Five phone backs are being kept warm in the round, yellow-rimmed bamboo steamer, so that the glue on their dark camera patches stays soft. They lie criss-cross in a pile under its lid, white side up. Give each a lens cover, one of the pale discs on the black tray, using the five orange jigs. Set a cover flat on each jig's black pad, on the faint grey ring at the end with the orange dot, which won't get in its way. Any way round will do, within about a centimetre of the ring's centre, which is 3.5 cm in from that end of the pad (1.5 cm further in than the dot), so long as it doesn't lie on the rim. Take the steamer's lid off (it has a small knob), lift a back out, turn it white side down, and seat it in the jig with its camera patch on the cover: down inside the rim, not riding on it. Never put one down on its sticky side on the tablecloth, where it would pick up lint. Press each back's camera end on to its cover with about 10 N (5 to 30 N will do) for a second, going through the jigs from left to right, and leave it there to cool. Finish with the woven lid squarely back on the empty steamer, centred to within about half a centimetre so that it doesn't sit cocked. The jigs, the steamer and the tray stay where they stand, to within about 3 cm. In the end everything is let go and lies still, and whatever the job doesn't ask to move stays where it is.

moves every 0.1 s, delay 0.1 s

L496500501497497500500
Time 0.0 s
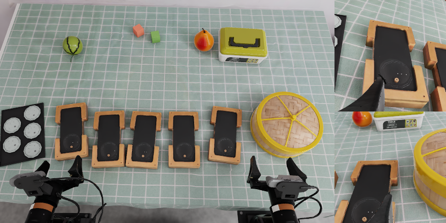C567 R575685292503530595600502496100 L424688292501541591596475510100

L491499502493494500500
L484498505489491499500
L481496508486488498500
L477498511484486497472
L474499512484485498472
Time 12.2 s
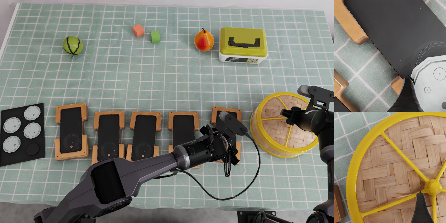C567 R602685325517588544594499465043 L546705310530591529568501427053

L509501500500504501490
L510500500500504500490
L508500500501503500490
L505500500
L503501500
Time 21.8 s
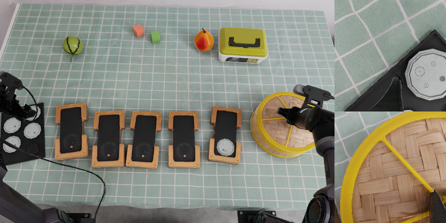C567 R603692329517588544593499464018 L376707341513595527587502451072

L503505500498501497500
L503505500
L502504500
L501502500
hold
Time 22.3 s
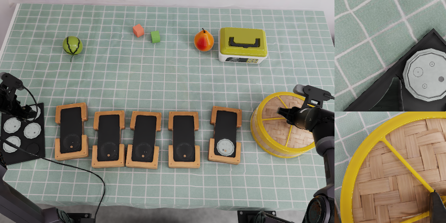C567 R603692329517588544593499464018 L376708341515596525587499450072

hold
hold
hold
R500493500 L501507502501500500500
R500485500 L501514504
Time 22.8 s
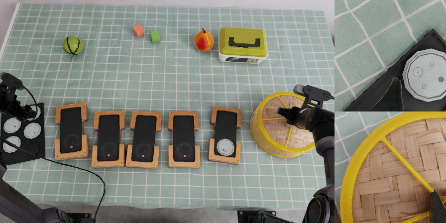C567 R603692329517588543593499464018 L377708341516596525587499450072

R498473501501499500490 L501518504501500501500
R496463504 L501519503
R485466512503496500490 L501516502
R475473519504494500490 L501513501
R468482523504493500490 L502512501
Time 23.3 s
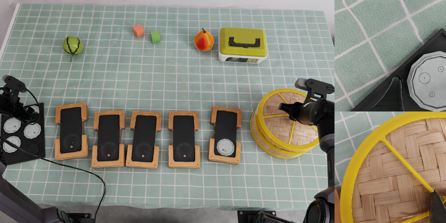C567 R599683331515590542595498470018 L376714342516595526587499451072

R466487525503493500490 L502511501
R465491526503493501490 L502509500
R465492527503493501490 L503506500
R464493527503493501490 L503504500
R464492527503493501490 L503503500
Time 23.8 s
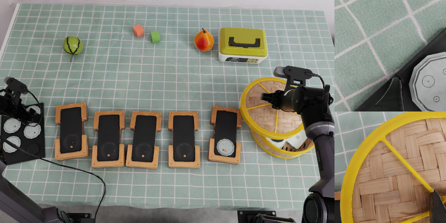C567 R584681340509589544598498483018 L376716342516595526587499451072

R464493527503493501490 L503503500
R464493527503493501490 L502503500
R464495527503493501490 L502502501501501501468
R463495526503492501490 L502501501501500501468
R463496526503492501490 L501500501501500500482
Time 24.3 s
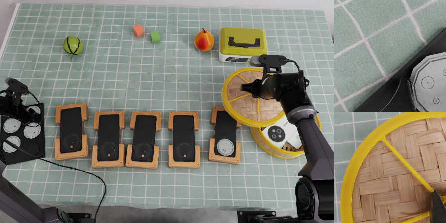C567 R570681350504590544600498495018 L377717342515595526587500450053

R463497526503492502490 L500499500500500500488
R463498526503492502490 L500491500500500500488
R463498526503492502490 L500483500500500500488
R461499526503492502490 L503471499
R460500526503492502490 L506460499
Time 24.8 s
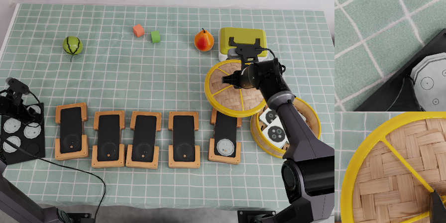C567 R556683359499590544600497508018 L377715342516595526587499450053

R460501526503492502490 L518465496500501501490
R461501525502492503490 L529476492
R461501525502492503490 L538488489500502501490
R461501524502492503490 L541495487
R460501524503492503490 L540496489500502501490
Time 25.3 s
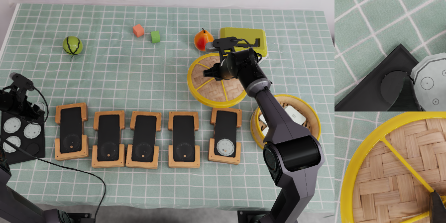C567 R541687369493590543598497521018 L390706339517595525585499448053

R460501524503491503490 L538495490
R463506523502492503490 L538495491
R465511521502493503490 L538495490501501501490
R476520514502496503490 L538496490
R485527509502498503490 L538496490501501501490
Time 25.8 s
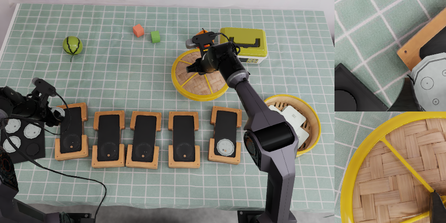C567 R529695376489591541595497532018 L407706334518595525584499445053

R491525507503499504490 L538496491
R494523507504500504490 L538496491501501502490
R495515506504501504490 L538496491
R496508507504502504490 L538496491501501501490
R496501507504502503490 L538496491
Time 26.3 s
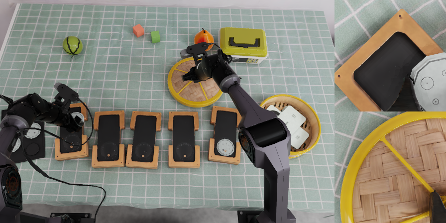C567 R527706376487590541594498535018 L425706330517595524582499443053

R496500506503502503490 L539496491501501501490
R497502504503502503490 L539496491
R496503504503502503490 L538497491501501501490
R497502503502502503490 L538497492
R497500502501502503490 L538496492501501501490
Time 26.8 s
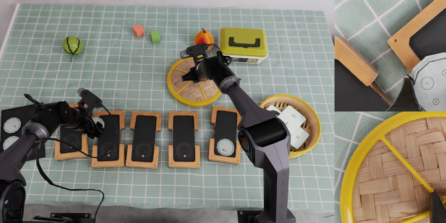C567 R527707377487590543594497534018 L442706325518596523580499440053

R497500502501502503490 L539496492
R497500502501502503490 L539496492
R497500502501502503490 L539496493502500500490
R497500502501501502490 L539496493
R498499502 L539496494502501500490
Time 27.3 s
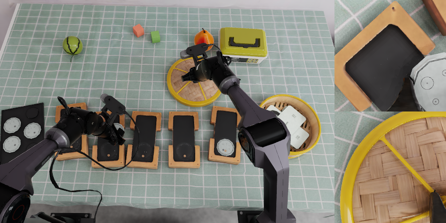C567 R527707377486589543594498534018 L460705320518596522579499438053

R499499501 L540496495
L540497497502501500490
L541498496
L541498496501501500490
L542498495
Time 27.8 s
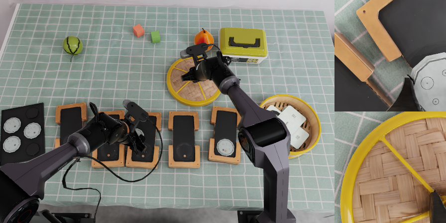C567 R526707378486589544594498534018 L477705315519596522577500436053

L541498495501501501490
L540498494
L540498494500501501490
L540498493
L540499493501501501490
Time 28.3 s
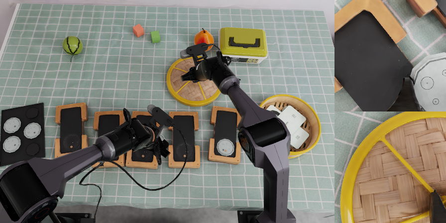C567 R526707378486589544594498534018 L495705311520596522575500434053

L536499494
L526499497
L521498499501500501490
L518498500
L517498500
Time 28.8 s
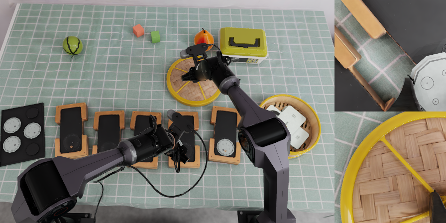C567 R526707378486589544594498534018 L507706308520596522574500433053

L515498500
L511498501
L508498502
L507498502501500501490
L508498502
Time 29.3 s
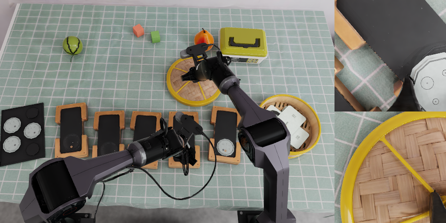C567 R526707378486589544594498534018 L512706307520596522574500433053

L508498502
L508498502
L505498503
L502498504
L500498504
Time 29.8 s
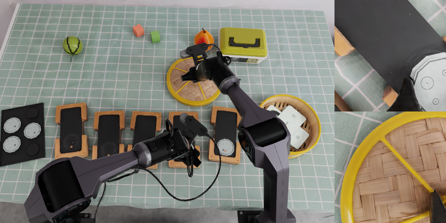C567 R526707378486589544594499534018 L515706306520596521573500432053

L500497505
L500498505
L500498504
L500498504
L500499502
hold
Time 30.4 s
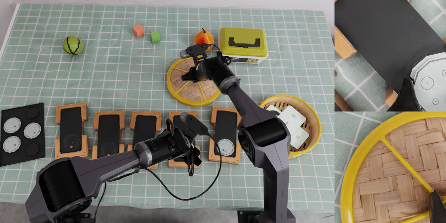C567 R526707378486589544594499534018 L515705307519596522574501432053

hold
hold
R500500500500501500526 L499505500
R500500500500500500526 L499510499500501499490
R500500500500500500520 L499512499
L499513499
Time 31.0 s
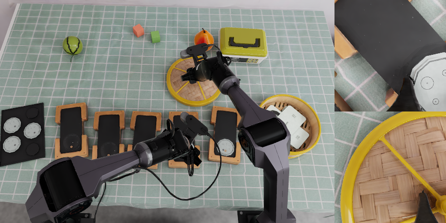C567 R526707377486589543594499533041 L515707307519596522574501432053

R500492501 L499512500
R500484501 L499511500
R509478497499503500500 L499510501
R519474495498507501500 L499509501
R530478491497511502500 L499507501
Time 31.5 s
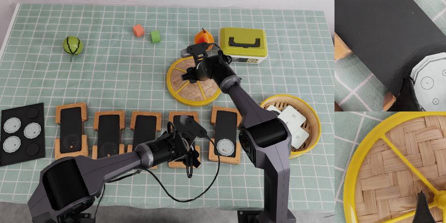C567 R527704376486590542595500532041 L515710307519596522573501432053

R538484489496513501500 L499505500
R541490485495514501500 L499503501
R541493483494514501500 L498503501
R541493482494514500540 L498503500501499499514
R541492482494515500540 L498503500501499499510
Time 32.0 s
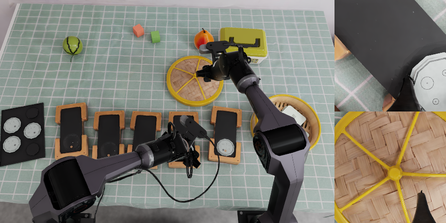C567 R543698370491592538599504512055 L515711307519595522573501432056

R540493480494515500535 L499501501500500499506
R540493479494515500516
R540495478494514500505 L501491500
R540495478494514500500 L501483500
R540497477494515500500 L491478502500495499500
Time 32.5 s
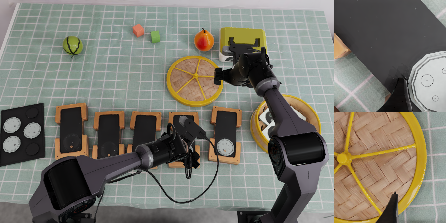C567 R556695363496595532600506493089 L514712306519595523573501432063

R539497476494515501500 L480474503500490499500
R539499475493515501500 L469480505500485499500
R538499475493515501500 L459488505499482501500
R537500474493515501500 L455494505499481501500
R536501473494516501500 L454495505500480501500
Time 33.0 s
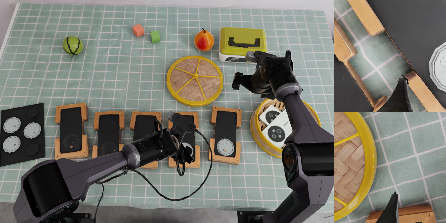C567 R573694352501597524595507470089 L504705308516595526584500446063

R535503472494516501500 L455494506500480501500
R535504472494516501500 L455494506500480500500
R534504471493516501500 L455494506500481500500
R533504470493516502500 L455494505500481501500
R533505469493516502500 L455494505500481501509
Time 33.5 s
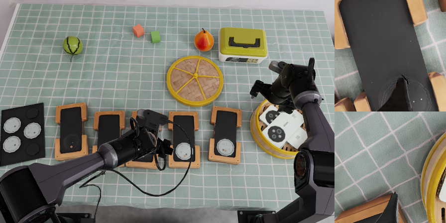C567 R586695342503599516585506448089 L486703311509595529595500470063

R532505468494516502500 L455495505500480501509
R529505469494515502500 L454495505500480501505
R527505469494515502500 L454495505500480501500
R521504474495513502500 L454495504500480501500
R517503478495511502500 L454496504500480501500
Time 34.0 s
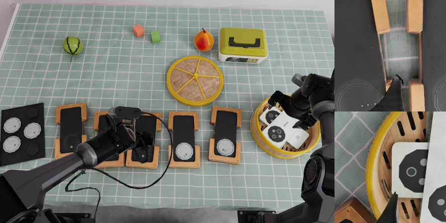C567 R598696330503600508572504431089 L469702313501595531600500497071

R510502486497506502500 L454497504500481501500
R505501492498503501500 L454497504499481501500
R501500496 L454498503499481501500
R499500497 L454498503499480501500
R499500497 L454500502499480501500
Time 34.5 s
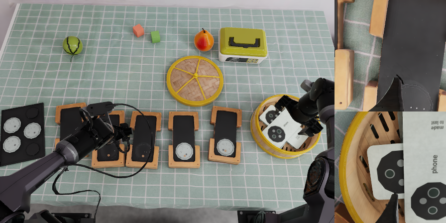C567 R601697327503600506569503427089 L451701316493595530597499523071

R499500497 L455500502499480501500
L455501502499481501500
L455501502500481501500
L455502502500481501500
L455502502499481501500
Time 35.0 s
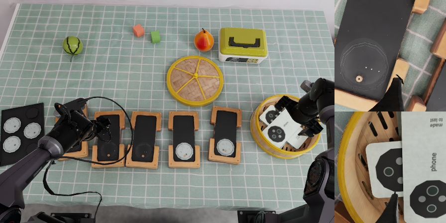C567 R600696327502600506569503427089 L433702318485595526587500549071

L456502502499481501500
L457504503499481501500
L457505504499481501500
L457505505500481500500
L457504506500481500500
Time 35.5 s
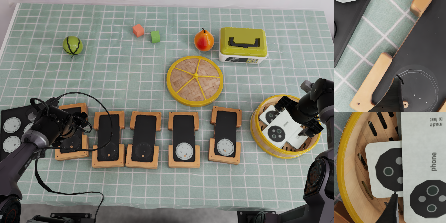C567 R600696326502600506568503427089 L416704319478595520571501571071

L458504507500481500500
L458504508500481500500
L458505507500481501500
L459504506500482501500
L462504505500483501500
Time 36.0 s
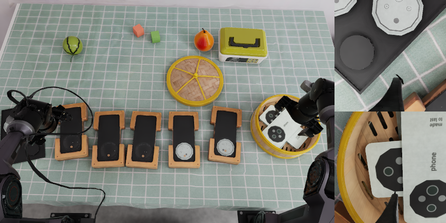C567 R600696326502600506568503427089 L400705322474595515552501585071

L471503504499487500500
L475503503499489500500
L479502502499491500500
L481502500499491500500
L484502500499492500500
